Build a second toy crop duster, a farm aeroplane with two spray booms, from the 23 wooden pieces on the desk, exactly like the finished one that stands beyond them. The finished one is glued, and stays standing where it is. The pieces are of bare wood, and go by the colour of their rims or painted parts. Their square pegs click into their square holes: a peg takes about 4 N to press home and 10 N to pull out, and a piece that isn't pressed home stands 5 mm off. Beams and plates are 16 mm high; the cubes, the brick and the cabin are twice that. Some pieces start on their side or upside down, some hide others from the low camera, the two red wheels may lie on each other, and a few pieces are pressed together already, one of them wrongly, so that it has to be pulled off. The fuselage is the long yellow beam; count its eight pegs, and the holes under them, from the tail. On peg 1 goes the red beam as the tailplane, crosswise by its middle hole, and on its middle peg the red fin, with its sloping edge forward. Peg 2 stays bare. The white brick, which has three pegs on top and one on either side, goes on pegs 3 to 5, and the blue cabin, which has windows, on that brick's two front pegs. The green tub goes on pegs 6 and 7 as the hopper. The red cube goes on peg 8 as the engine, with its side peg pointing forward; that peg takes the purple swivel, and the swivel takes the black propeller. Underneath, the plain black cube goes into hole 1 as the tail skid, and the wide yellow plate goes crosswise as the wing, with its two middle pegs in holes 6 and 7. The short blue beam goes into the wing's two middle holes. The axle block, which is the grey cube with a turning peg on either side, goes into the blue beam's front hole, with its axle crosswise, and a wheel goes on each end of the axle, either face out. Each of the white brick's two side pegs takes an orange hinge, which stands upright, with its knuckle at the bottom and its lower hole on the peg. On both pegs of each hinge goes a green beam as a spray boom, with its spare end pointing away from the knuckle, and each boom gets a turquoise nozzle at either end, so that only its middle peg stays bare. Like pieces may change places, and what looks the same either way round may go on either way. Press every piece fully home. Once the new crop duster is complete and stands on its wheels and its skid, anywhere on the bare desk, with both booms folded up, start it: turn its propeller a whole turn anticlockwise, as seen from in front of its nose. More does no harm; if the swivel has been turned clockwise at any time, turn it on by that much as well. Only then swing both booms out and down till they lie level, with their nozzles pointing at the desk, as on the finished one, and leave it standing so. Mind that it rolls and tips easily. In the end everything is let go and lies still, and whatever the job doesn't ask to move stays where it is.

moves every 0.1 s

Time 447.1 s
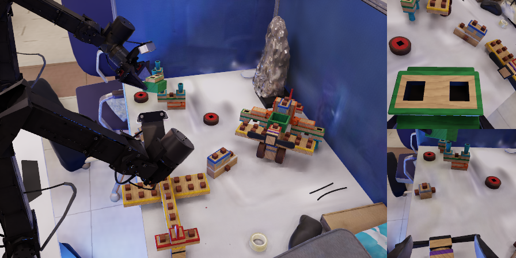C539 R478655430498534594599491506062 L469651486570552451465466413063

R500484517521504498508 L504482475478497503490
R502482517522504498505 L506483475478497502490
R502482516523504498507 L506488475478497502490
R501480515523505498505 L505491475477497503490
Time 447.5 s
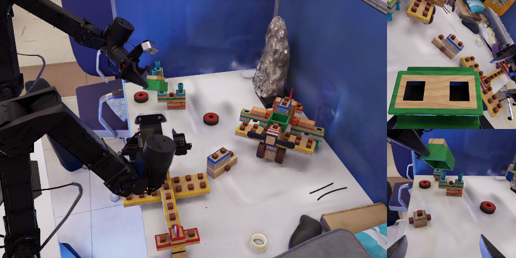C539 R477652436502510600600490499071 L470647477570541442470442424063

R501483509515504498500 L505493475477497503490
R503487503508503498500 L506493475477497503490
R504493500503503499500 L506494476477497503490
R503497500501503499500 L506494476477497503490
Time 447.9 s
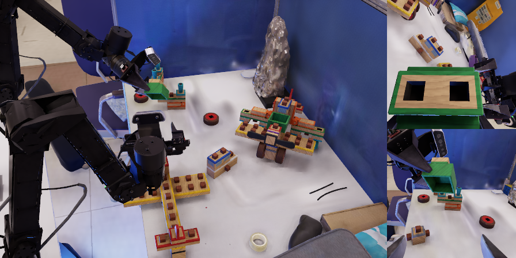C539 R477649438502501600599489498072 L472646468570528435477422442063

R503497500501503499500 L506495477477497502490
R504497499501503499500 L506495476477497502490
R502497499 L506496477477497502490
R501498500 L507496478477496502490
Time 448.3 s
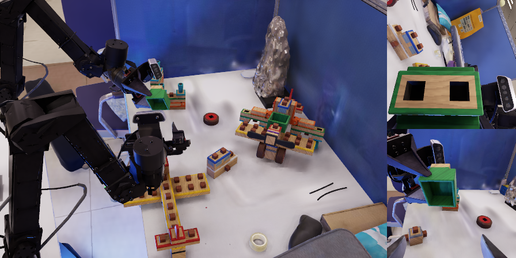C539 R477649438504500600599489496072 L473647460571514431481409462063

L507497481479495502490
L506497484481496502490
L505496488484496501490
L503496495490497500490
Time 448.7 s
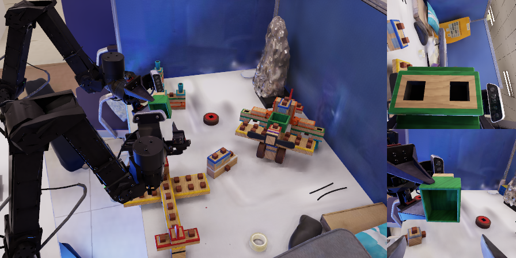C539 R478648438505500600599489495072 L474648452573501431487402484063

L503497496492497500490
L503498496493497500490
L503500493493497500490
L503499494492498500490
